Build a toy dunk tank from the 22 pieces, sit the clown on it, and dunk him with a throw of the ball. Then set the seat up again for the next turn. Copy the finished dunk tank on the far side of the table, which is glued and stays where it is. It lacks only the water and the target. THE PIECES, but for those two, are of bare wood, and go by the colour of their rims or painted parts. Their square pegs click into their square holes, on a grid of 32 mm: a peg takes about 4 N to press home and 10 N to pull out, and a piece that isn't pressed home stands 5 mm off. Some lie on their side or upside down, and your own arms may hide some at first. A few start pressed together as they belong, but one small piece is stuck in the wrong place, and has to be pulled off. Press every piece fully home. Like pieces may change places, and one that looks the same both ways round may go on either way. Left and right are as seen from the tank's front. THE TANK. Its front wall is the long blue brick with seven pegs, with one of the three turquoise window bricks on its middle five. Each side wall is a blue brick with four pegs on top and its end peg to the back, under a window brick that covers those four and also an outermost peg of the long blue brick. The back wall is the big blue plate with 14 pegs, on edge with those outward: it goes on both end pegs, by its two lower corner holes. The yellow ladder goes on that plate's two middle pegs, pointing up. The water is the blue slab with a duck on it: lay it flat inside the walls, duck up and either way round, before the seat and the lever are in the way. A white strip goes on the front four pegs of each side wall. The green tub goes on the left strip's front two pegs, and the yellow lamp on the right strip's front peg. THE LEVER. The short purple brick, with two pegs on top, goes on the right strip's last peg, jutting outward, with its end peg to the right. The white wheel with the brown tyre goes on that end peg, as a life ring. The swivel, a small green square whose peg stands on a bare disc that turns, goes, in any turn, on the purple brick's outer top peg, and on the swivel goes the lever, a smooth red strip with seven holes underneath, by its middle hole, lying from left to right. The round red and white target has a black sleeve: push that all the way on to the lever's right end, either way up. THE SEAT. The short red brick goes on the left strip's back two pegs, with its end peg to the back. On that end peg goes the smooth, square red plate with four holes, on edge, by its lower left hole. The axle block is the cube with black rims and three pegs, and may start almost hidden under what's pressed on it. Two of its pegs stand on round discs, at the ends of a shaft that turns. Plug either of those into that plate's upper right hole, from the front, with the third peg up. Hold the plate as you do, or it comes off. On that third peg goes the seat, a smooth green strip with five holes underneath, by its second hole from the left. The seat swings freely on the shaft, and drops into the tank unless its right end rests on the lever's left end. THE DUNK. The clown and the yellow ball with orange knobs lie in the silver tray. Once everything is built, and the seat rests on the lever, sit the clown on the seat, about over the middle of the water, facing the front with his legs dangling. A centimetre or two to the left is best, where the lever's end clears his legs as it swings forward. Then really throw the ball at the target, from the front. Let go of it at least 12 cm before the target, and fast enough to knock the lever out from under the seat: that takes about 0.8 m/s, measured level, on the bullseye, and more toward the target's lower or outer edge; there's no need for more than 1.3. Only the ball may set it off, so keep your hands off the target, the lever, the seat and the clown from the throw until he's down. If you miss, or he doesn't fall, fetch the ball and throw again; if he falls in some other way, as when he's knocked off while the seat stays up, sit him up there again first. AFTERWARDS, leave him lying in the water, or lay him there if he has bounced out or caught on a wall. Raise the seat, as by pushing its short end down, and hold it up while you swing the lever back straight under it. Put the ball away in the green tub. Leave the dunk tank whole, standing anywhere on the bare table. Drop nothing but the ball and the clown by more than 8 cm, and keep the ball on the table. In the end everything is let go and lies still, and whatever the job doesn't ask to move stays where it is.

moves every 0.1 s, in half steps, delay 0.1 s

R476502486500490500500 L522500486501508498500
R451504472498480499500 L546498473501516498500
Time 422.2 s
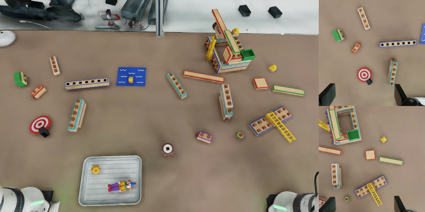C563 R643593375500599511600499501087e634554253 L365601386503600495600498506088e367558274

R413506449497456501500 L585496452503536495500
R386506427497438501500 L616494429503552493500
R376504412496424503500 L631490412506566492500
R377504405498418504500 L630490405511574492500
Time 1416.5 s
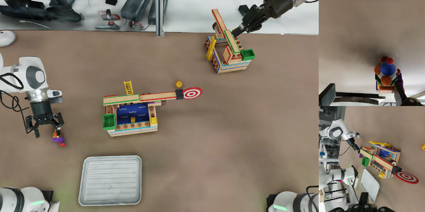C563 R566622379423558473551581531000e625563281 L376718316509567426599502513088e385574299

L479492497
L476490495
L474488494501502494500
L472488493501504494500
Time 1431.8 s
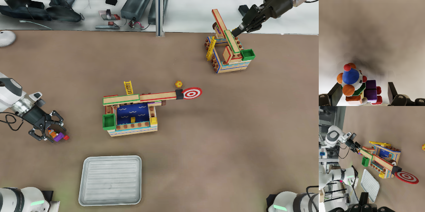C563 R566622379423558473551581531000e625563281 L386722319554573457567495574071e377569294

L495498497
L496498498
L496498498
L495498497
L492498498501502503500
L494498499
L496498500
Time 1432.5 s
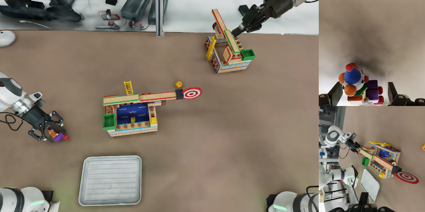C563 R566622379423558473551581531000e625563281 L386722319553573457567495574071e377569294

L496498500
L496498500
L496498500
L496496500
L497496501
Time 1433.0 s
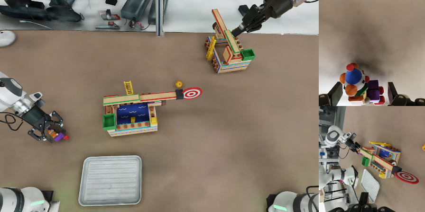C563 R566622379423558473551581531000e625563281 L386723319552573456568495573071e377569294

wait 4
L500496500
L500496500
L500494500493498501500
L497492501484498506500
L499492502485498504500
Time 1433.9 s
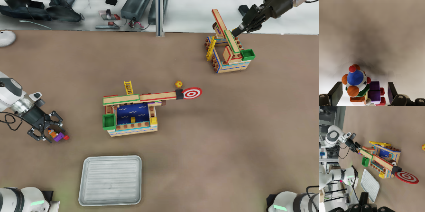C563 R566622379423558473551581531000e625563281 L385723319551574456568497574071e377569294

L502496505488500501500
L501500503494500499500
L501504498
L500506496
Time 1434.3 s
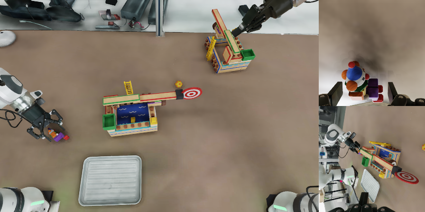C563 R566622379423558473551581531000e625563281 L385721320550573454567501574071e377569294

L500506496
L500506496
L500506496
L499506497
L498506499
L499506502
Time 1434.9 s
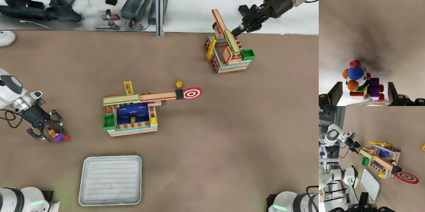C563 R566622379423558473551581531000e625563281 L385721319551572453567502574071e377569295

L499504502
hold
hold
hold
